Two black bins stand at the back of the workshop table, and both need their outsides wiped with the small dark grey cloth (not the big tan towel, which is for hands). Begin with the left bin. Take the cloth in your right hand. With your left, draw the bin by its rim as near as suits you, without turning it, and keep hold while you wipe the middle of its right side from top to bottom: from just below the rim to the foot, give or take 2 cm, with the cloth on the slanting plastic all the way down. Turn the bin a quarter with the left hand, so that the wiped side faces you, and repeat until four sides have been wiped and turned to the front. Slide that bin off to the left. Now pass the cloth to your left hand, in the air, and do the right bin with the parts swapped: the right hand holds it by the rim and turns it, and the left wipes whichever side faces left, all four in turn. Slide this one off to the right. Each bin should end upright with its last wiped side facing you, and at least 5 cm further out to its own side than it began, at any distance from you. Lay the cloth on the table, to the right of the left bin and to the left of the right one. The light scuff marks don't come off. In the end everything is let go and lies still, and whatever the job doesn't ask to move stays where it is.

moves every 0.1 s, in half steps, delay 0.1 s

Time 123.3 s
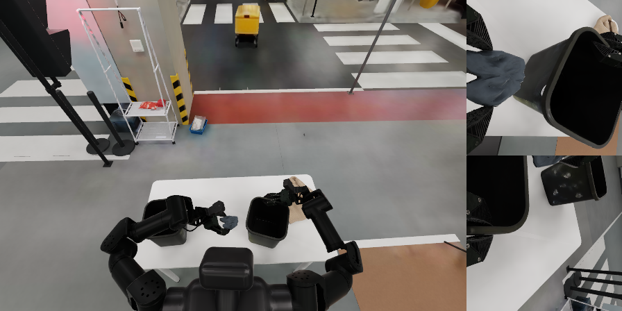C550 R533773389417555510518509598010e601733297 L488770353559579518528501404071e382718307

R470498505502470500491 L494502502
R480502507502482500491 L494502502
R492502508502492500540 L496502500e498486504
R498502508502498500540 Le498486504
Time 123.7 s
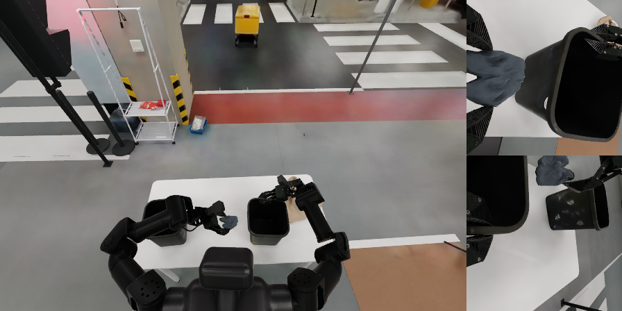C550 R528773389416554496502509600015e595732306 L488770353559579518528501404071e382718307

R504478508502504498533 L504500506
R506454508502510498515 L510500508
R522424505504526500505 L521498511
R536412498504542498500 L527500515
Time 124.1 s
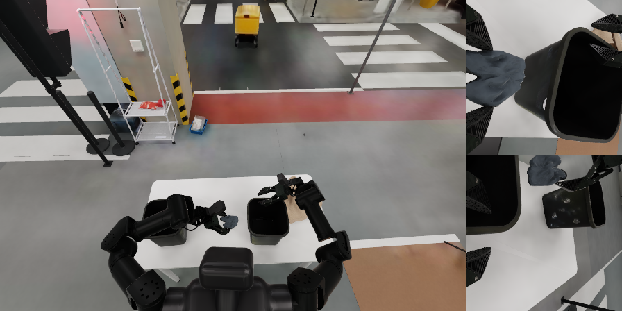C550 R528765390416554504511510599048e599730301 L490770354558579518528501404071e384717309

R553442488504554496500 L533500515
R561472479504562498500 L531500515
R567500471502566496500 L523500511
R567504471502568496500 L516500507
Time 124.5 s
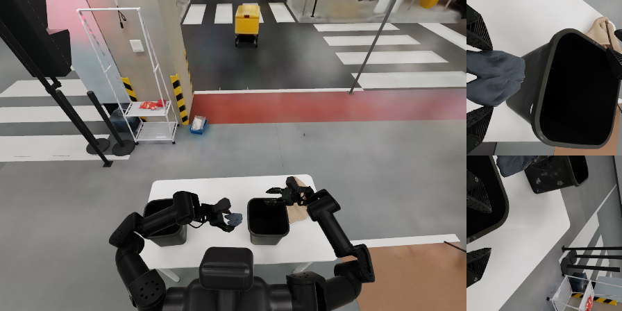C550 R539757387426554541553509584049e609731283 L496770357559579518528501404071e388718313

R565506471502566498500e485560403 L508502506e507484512
R563506473502566498500e452592418 Le500482508
R561502475502568502500
R559498477504568502500
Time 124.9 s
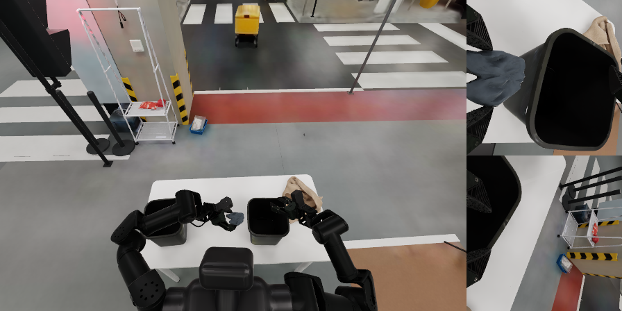C550 R552760381456556570587507549049e603743267 L497770358559579518528501404071e389717315

R559498479504568502500
R555498477504566504500e399574473
R541494486504552506500e439538473
R535506486500538502500
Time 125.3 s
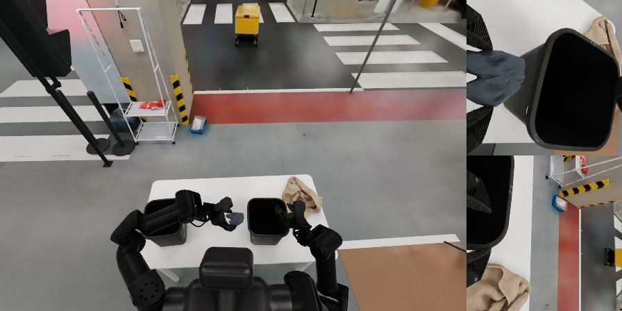C550 R562761376491555583600507506049e586759261 L497770358559579518528501404071e389716315

R520502493502520500500
R506498500e500500492
R510498502e508496496
R510500502
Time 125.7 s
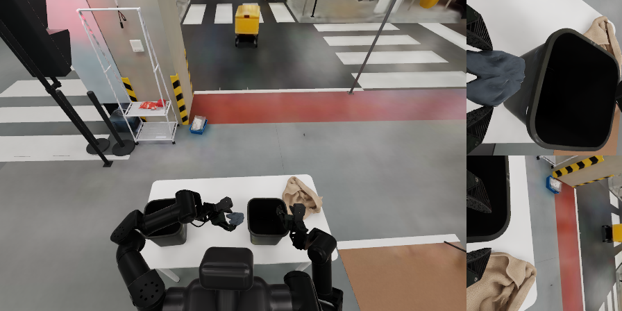C550 R564761375497554584600508499049e582761259 L497770358559579518528501404071e389716315

R510500502
R510500502
R508500502
R506500500
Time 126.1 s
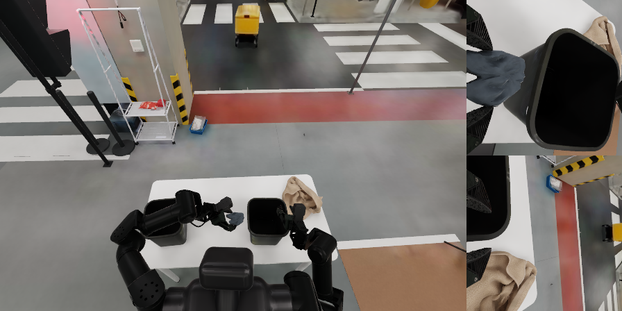C550 R564761375497554584600507498049e582761259 L497770358559579518528501404071e389716315

hold
hold
hold
hold
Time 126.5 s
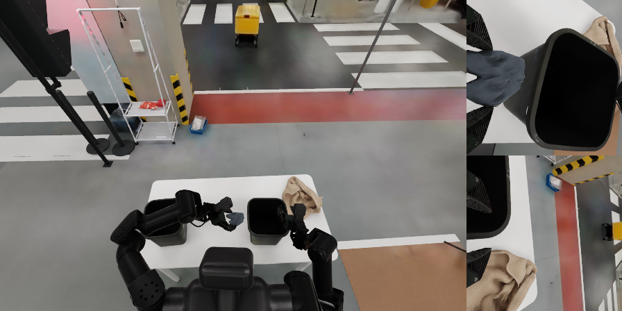C550 R565761375498554584600507498049e582760256 L497770358559579518528501404071e389716315

R500528498500498500496 L504500496
R498556496 L508500494
R493566488496498500480 L512500491
R492558490496498500482e514486457 L514500493
R496532496498500500460e513490477 L514500495
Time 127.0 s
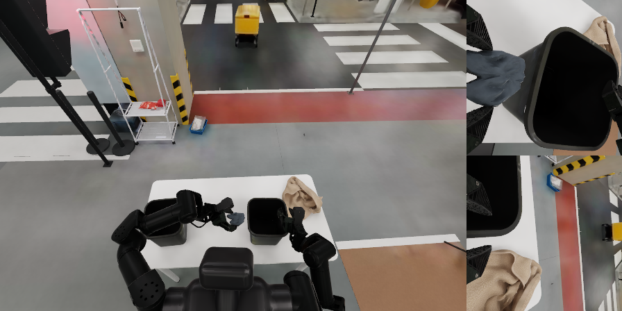C550 R565771376498553585600508498033e583759250 L498770357558579518528501404071e390716315

R496514494498500500467 L514500497
R498502498500500500478 L518500499e517494515
R498502498498498500491 L524500499e521494517
R498502498498498500491 L518500499
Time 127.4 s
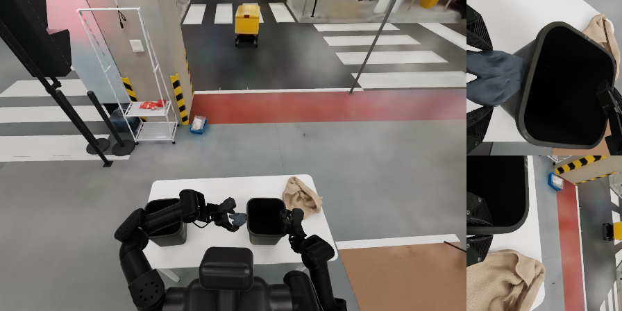C550 R565773375498554584600507498010e584758247 L501770357558579518529501404071e392716317

R496502498500500500491 L512500497
R494502498 L510514496
R494504498 L510528494
R494502498 L512552491
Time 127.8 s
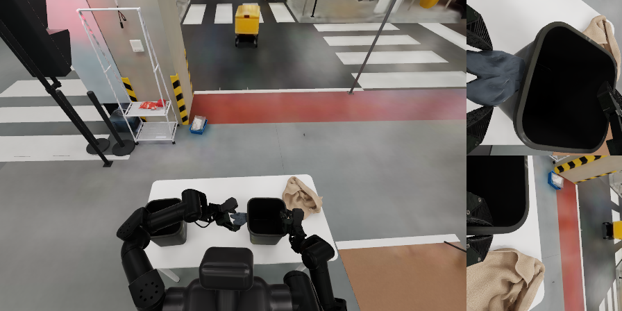C550 R566772375499554584600507497010e585758247 L502773358558579519529502404071e394718317

R494502498 L514568489
R494502498 L515580485
R494502498 L515584485
R494502498 L515588485
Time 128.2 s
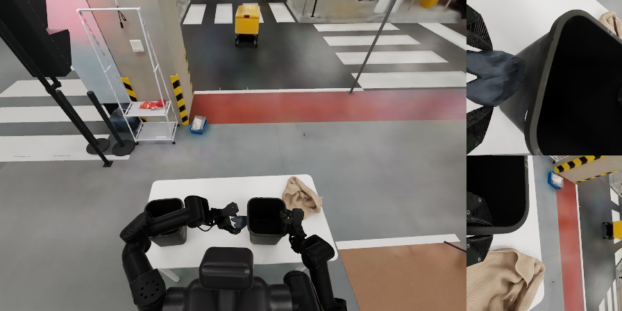C550 R566772375499554584600507497010e585758247 L503788359558579520529503404071e394724315

R494502498 L515588485
R494502498 L517588485
R494502498 L517588485
R494502498 L517582485
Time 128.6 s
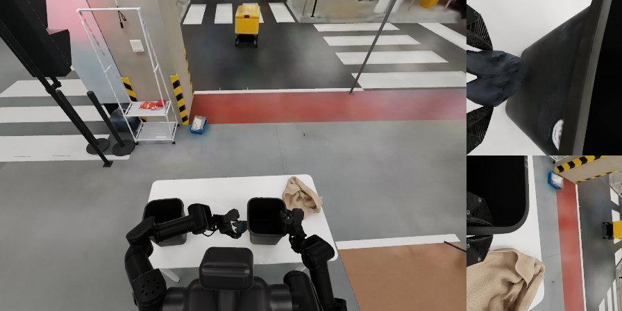C550 R566772375499554584600507497010e585758247 L504806359558579520529503404071e397730313

R494502498 L515574485
R494502498 L515556487
R494502498 L513544487
R494502498 L512522489
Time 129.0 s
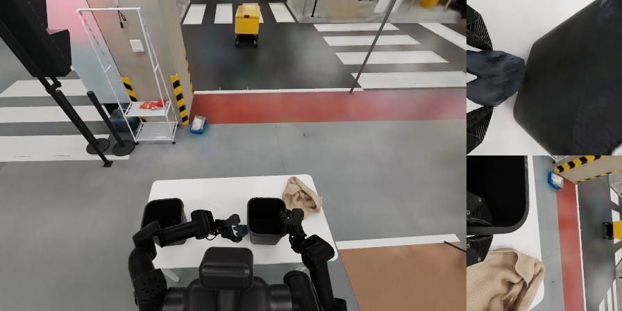C550 R566772375499554584600507497010e584758247 L505819358558579519529502404071e399735311

R494502498 L510506490
R496500498 L493486488
R496496498 L477476483
R494496506498492500491 L451454480e449482474
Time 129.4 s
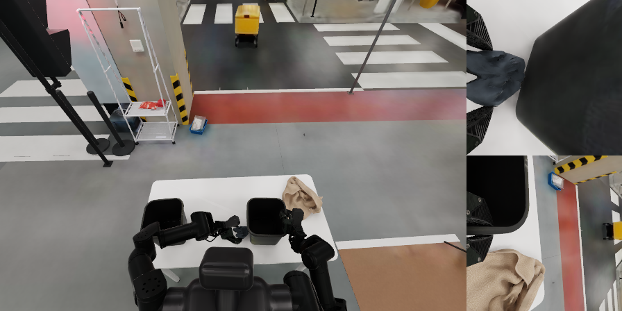C550 R564773374497554584600508498010e586757248 L504818355558579518528501404071e396734309

R497494516500486500491 L433436481e434470467
R495494528502474500491 L447430488
R492492536502464498491 L470430493
R490492543502458496491 L486430501
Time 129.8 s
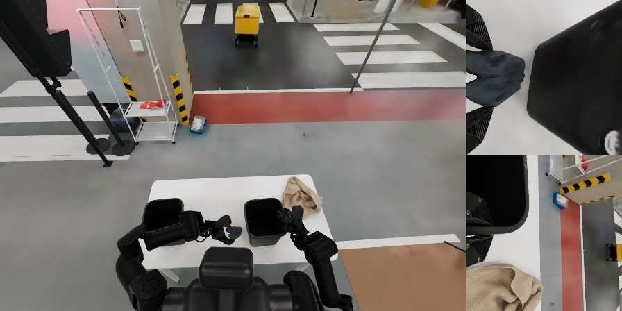C550 R560773378479555581598509519010e594752253 L494805352559579517528500404071e387728305

R484492547502454496491 L486438505
R478494545502452496491 L490442506
R476494541502452496491 L488442507
R472494535502452496491 L490442506
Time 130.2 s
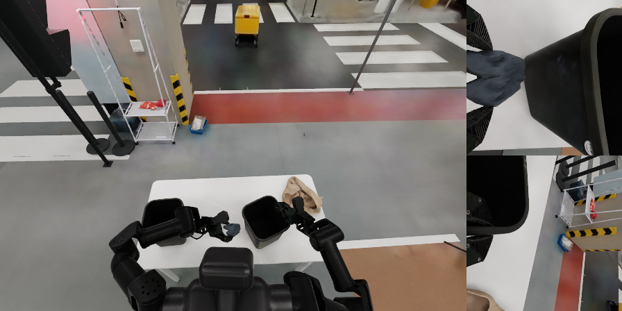C550 R552772386451555568584510553010e606741264 L491793352559579517528500404071e383723306

R470494533502452498491 L488442507
R467494532502452498491 L488442507
R465494530504452498491 L488442507e498488504
R461494522504452498491 L490442506e500488506
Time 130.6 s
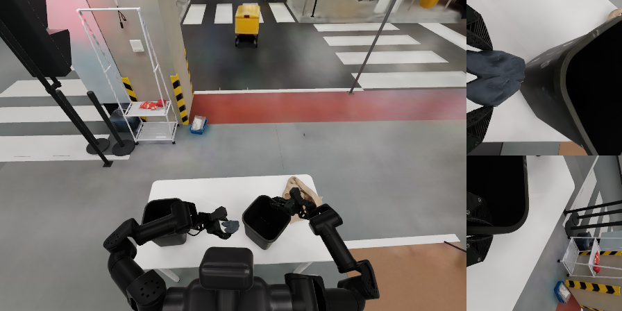C550 R544772390429554545559509580010e609733280 L489781353558579518528501404071e382719306

R457494518502452498491 L492444502
R455492514502452500491 L490450504
R452492510502452500491 L490456506
R456494506502456500491 L494476504
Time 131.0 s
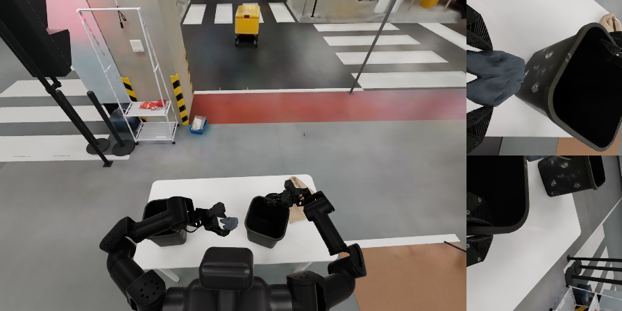C550 R534772390418555516525509596010e603732295 L488771352559579517528500404071e381716307

R458494504504460500491 L496492504
R470496505502472500491 L496500502
R480500507502482500491 L496500502
R490502506502492500540
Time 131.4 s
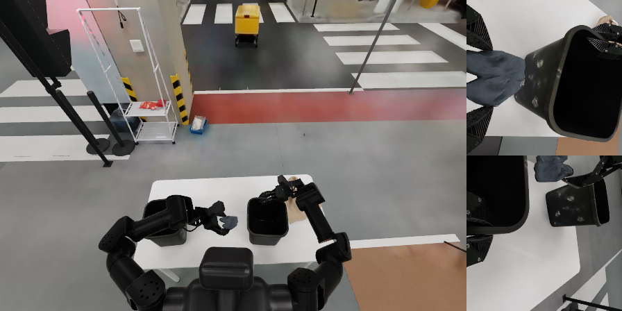C550 R528773389416555497502509600010e595732305 L488770353559579518528501404071e381715307

R498502506502498500540
R504478506502504500533 L504500504
R508452508502510500515 L510500508
R522424503504526500500 L523500511
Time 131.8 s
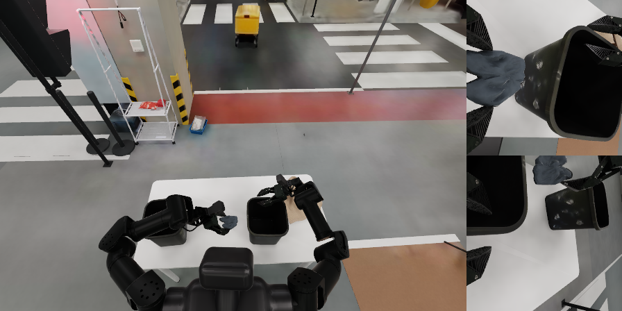C550 R527769390416554499504509599047e597731304 L489770354559579518528501404071e382715309

R534414496504540500500 L529500515
R551440486504554498500 L531502515
R561472479502564498500 L531502515
R567498469500566496500 L525502511
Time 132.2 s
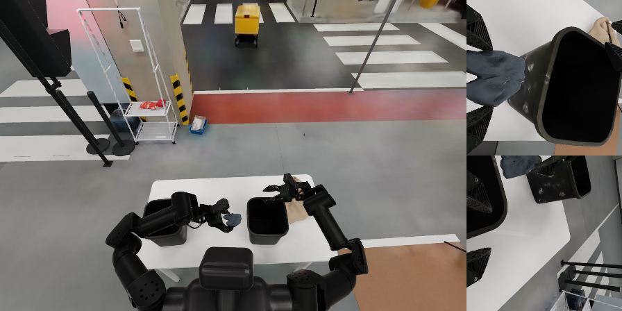C550 R535758388422554531542509590048e607730289 L494770357559579518528501404071e387716312

R567502471502566496500 L516502507
R565504471502566498500e487560402 L508502504
R563504471502566500500e452592418 Le504490508
R559500473504566502500 Le500488506
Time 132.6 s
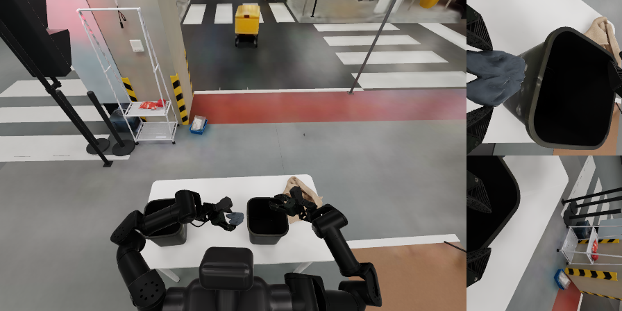C550 R548760383448556564581508559048e606739270 L497770358559579518528501404071e389716314

R559498475504568502500
R557498475504566504500
R553498478504564504500e399574475
R543498484502552504500e437540477
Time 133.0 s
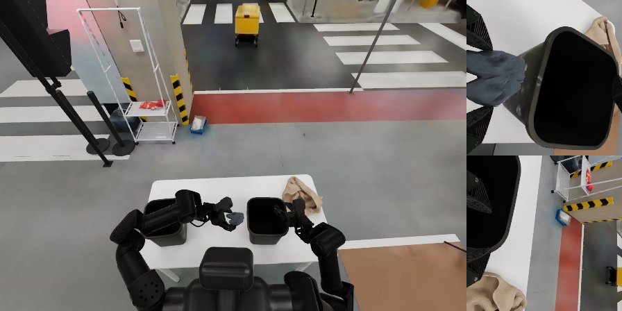C550 R560761377484555582599506515048e589756262 L497770358558579518528501404071e389715315

R533502486502538502500
R520500493502520502500
R506498498500506502500
R508496502e508496500
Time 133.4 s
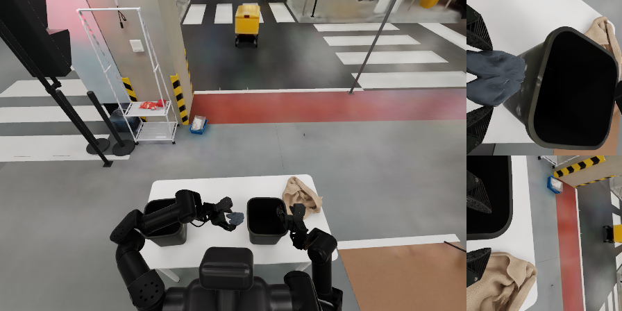C550 R563762375496555583600508499048e582761259 L497770358559579518528501404071e389715315

R510496504e510496498
R508500502
R506500502
R506498502
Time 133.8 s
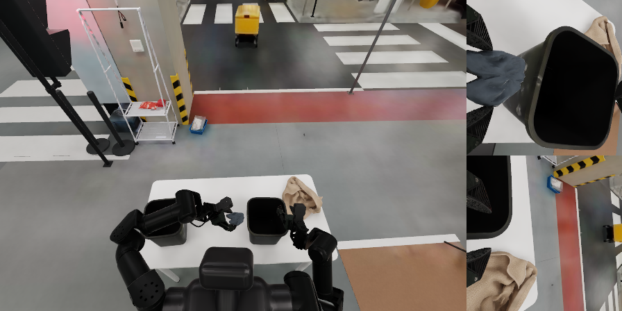C550 R564761375497555584600508499048e582761259 L497770358559579518528501404071e389715315

R504498502
hold
hold
hold
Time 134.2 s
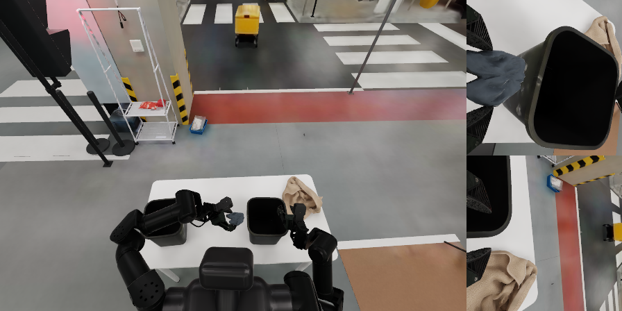C550 R565761375497555584600508498048e583760257 L497770358559579518528501404071e389715315

hold
R500528500500500500496 L504500498498500502490
R500558498 L508500498
R496566492498498500481e515486437 L512500497
R494558490498498498482e516484453 L510500500
R498536492498500498460 L512500499
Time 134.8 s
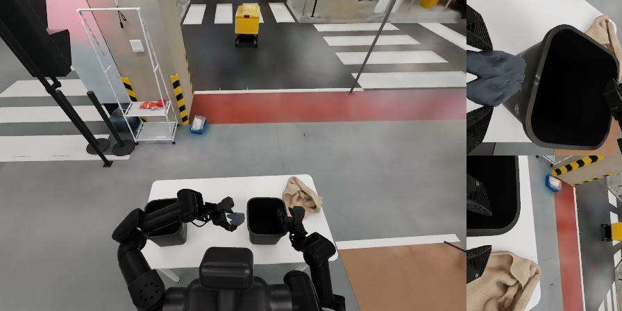C550 R565771376498553585600507498033e584759251 L498770358558580517528500404071e391716316

R494516494496498500466 L514500499
R498502498498500500479 L518500499
R500500500500500500491 L522500499
R500500500500500500491 L518500497
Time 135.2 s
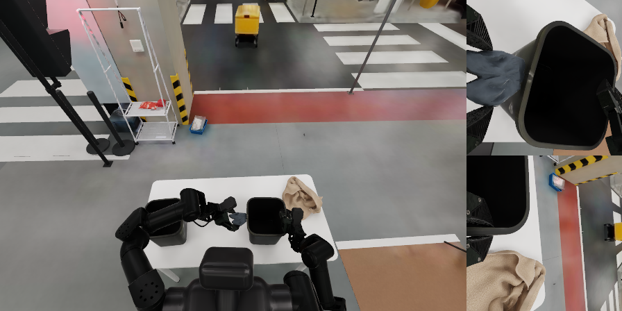C550 R565773376498554584600507498010e584759249 L501771358557580518529501404071e393716318

R498500498500500500491 L512498497
R496500498 L510512496e500498500
R496500498 L510528496e498506496
R494500498 L510550494
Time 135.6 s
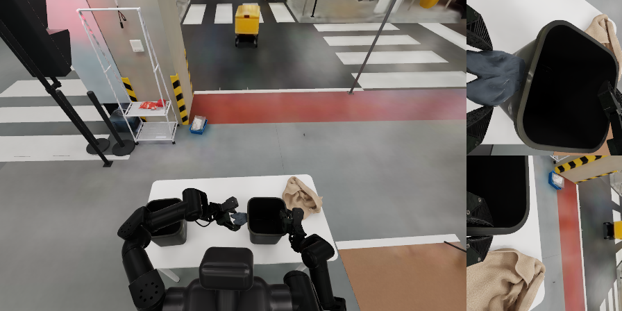C550 R566773376499554584600507497010e584759249 L502773359557580518529501404071e395717318

R494500498 L512566491
R494502498 L513580487
R494502498 L513586487
R494500498 L515588485
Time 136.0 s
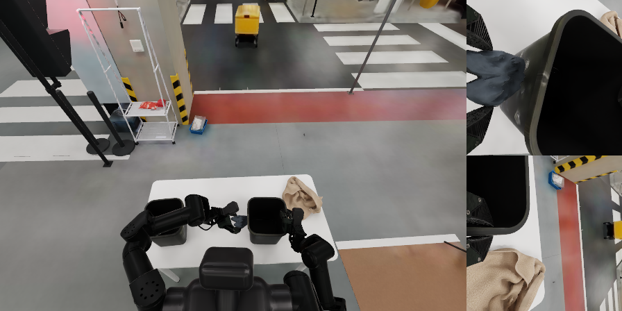C550 R566773376499554584600507497010e584759248 L503788359557580519529502404071e395723316

R494500498 L515588483
R494502498 L515588485
R494502500 L515588485
R494502500 L515580485
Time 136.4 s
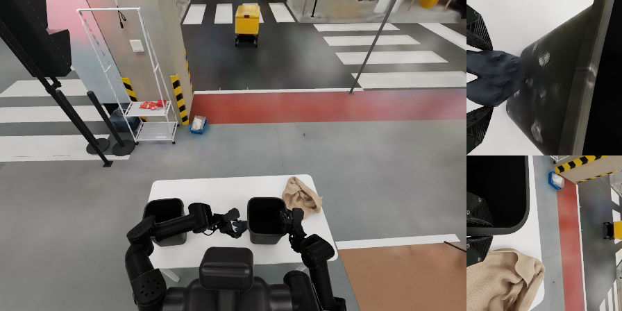C550 R566773375499554584600507497010e584759248 L504806359557580519529502404071e397730313

R496502500 L515574485e519542483
R496502498 L515558487e517536485
R496502498 L513544487
R496502498 L512520493
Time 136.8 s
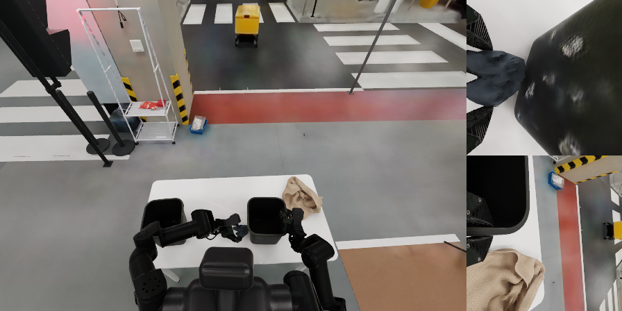C550 R565773376498554584600507497010e584759248 L505819358557580518529501404071e400735311

R496502498 L510506492
R498498500 L493486488
R498494500 L479474483
R498494506500492500491 L455452480
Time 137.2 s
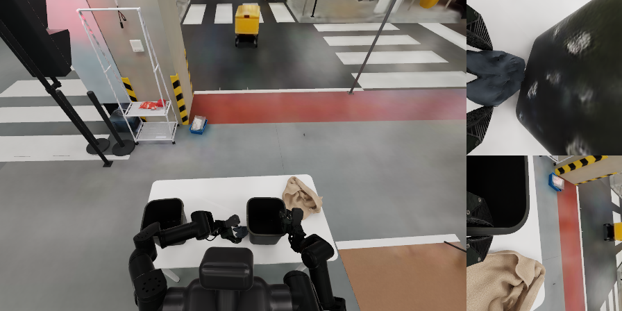C550 R564773375497555584600508499010e585758249 L503818356557580517529500404071e397734310

R503494516502488498491 L437434479
R503492528502476498491 L447428488
R496492538502466498491 L474426493
R496492544502460494491 L488430499
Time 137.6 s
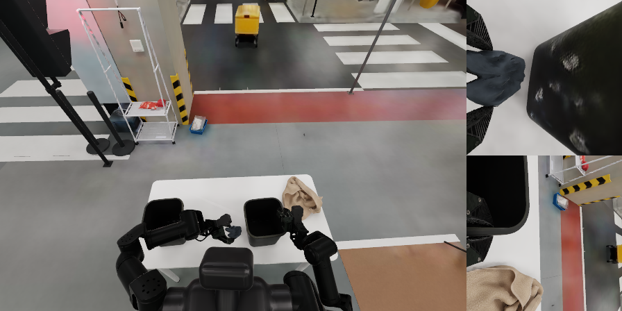C550 R559773379479555581598510519010e593753253 L493805353558580517528500404071e387728306

R490492547502454494491 L490438502
R484492543502454496491 L492442502
R482492543504454496491 L492442502
R476494537504452496491 L492442504e492488498
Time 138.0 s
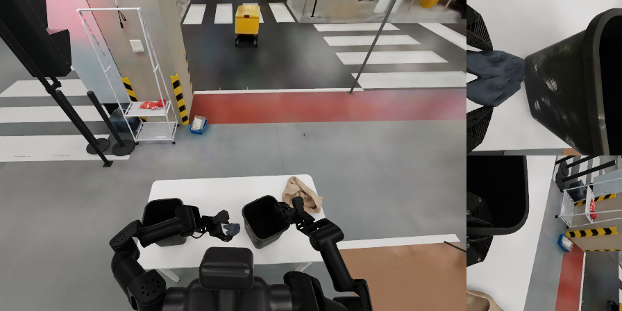C550 R552772386451554568584510553010e606741265 L491793352558580517528500404071e384723307

R476496535502454494491 L492440504e492488498
R471496531502454496491 L494440500
R467492530504452496491 L492442502
R465494524504452498491 L492442504
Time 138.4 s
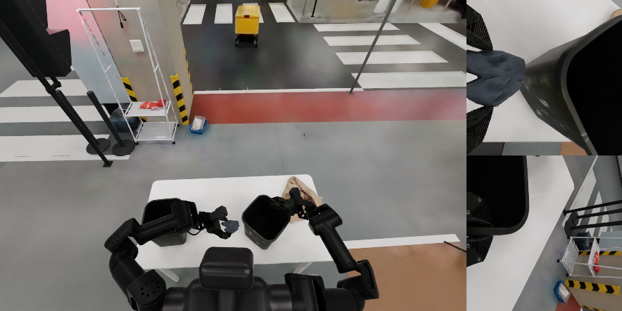C550 R543773390429554545559510580010e609734280 L489781352558580517528500404071e383719307

R463492522504452498491 L492442502
R459494516502454498491 L492448504
R455492512504454498491 L492456504
R458492508504456500491 L496476502
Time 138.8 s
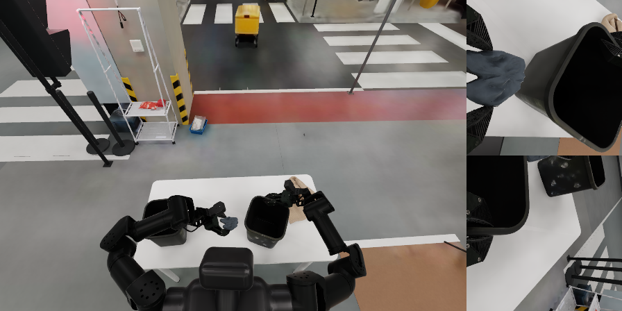C550 R534772390418555516525509596010e603732295 L488771353558580517528500404071e382715308

R462494506502460500491 L498492502
R474498507502472500491
R482500509504482500491
R494502510502494500540
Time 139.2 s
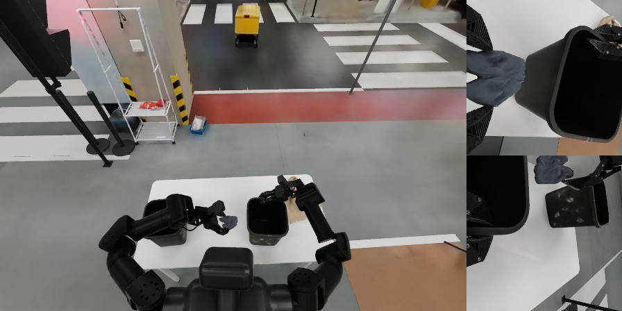C550 R528773389416554497502508600010e595732305 L488770353558580517528500404071e382714308

R500502510502500500540
R506478508502506498533 L506500504
R510454508502510498515 L510500508
R524426505504526500505 L523498513
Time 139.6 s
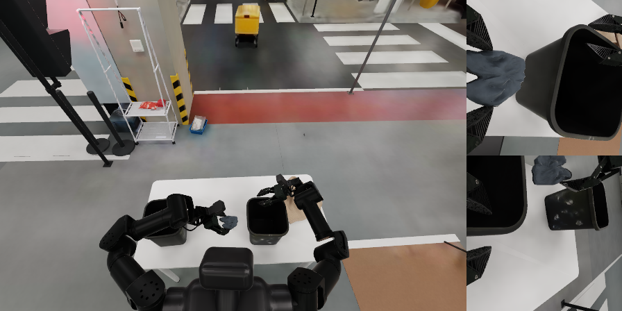C550 R527769389416554498504509599047e597731304 L489770353558580517528500404071e383715309

R538414500504542498500 L527500515
R555440487504556496500 L531500515
R563472481504564498500 L531502515
R569498473502566496500 L525500511
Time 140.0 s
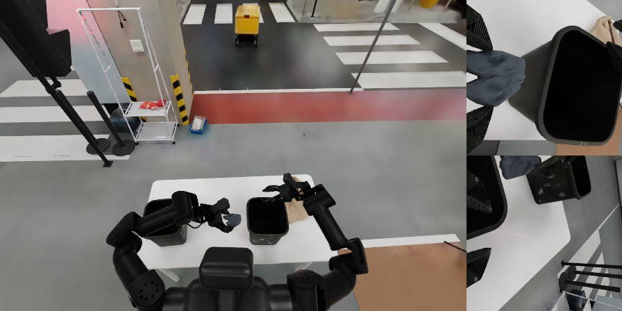C550 R535757388421554531542509590049e607730289 L494770357558580518528501404071e387716313

R569502473502568496500 L516502507
R569504471502566498500e487560400 L508502506
R567506473502566498500e454590416
R565500477504570500500
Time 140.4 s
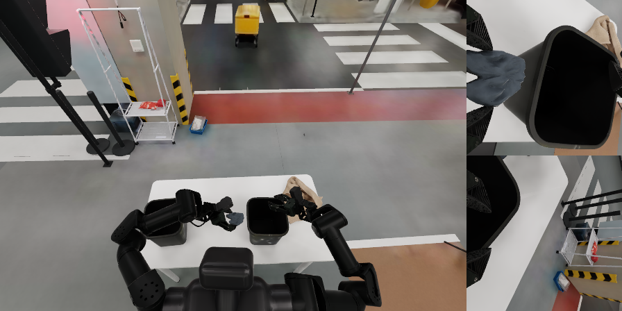C550 R548760383447556564580508559049e606739270 L496770358558580517528500404071e390716315

R563498477504568502500
R561498477504568502500
R561498479504568502500e401572473 Le496488500
R543494486504552504500e441538473 Le494488500
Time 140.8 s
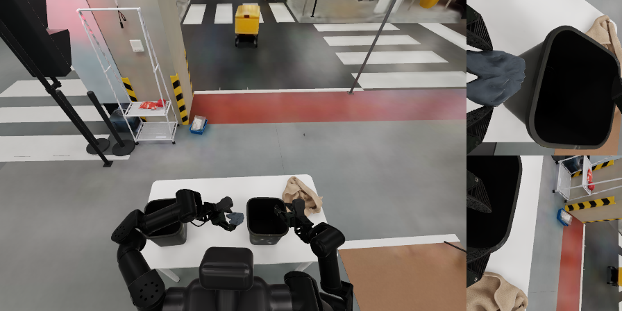C550 R560761377484555582599507515049e589757262 L497770358558580517528500404071e390716315

R541504486500538502500
R524502493502520500500
R512498499502508500500e500500492
R512498499
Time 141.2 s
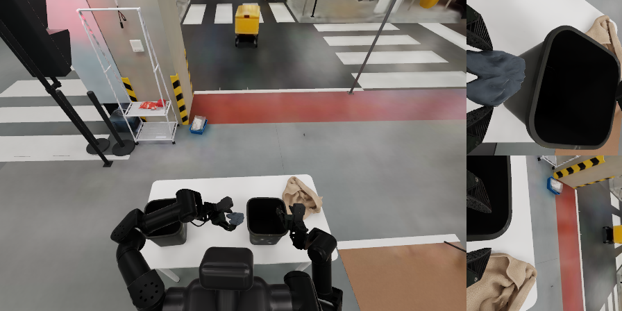C550 R563761375496554584600508499049e582761259 L497770358558580517528501404071e390715315

R514498501
R514498501
R514498503
R510498502
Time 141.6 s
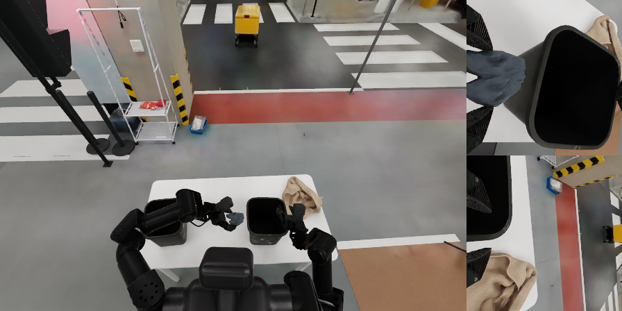C550 R564761375497554584600508499049e583761259 L497770358558580517528500404071e390715315

R506498502
R504498502
hold
hold
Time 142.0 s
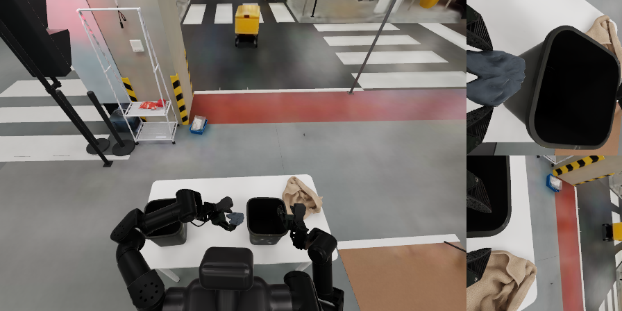C550 R565761376498554584600508498049e583760257 L497770358558580517528500404071e390715315

hold
R500530500500500500495 L504498498
R500558498500500500495 L508498498
R494568490496498500480e515486443 L512500497
R492558490496498500482e516484457 L512500499
R496534494498498498460 L512500499
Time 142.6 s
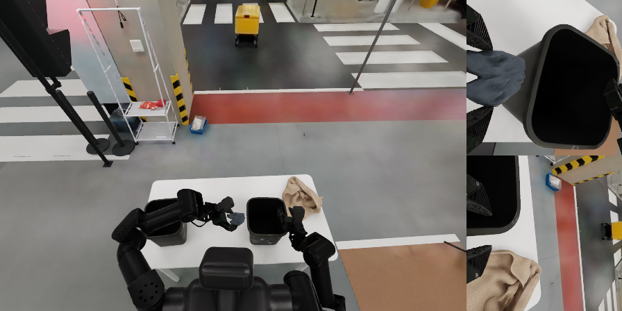C550 R565771376498554584600508497033e584759251 L498770358558580518528500404071e391715316

R494514494498498500467 L514500499
R498502498498500500479 L518500499
R500504498498500500491 L524500497
R500502498500500500491 L518500497
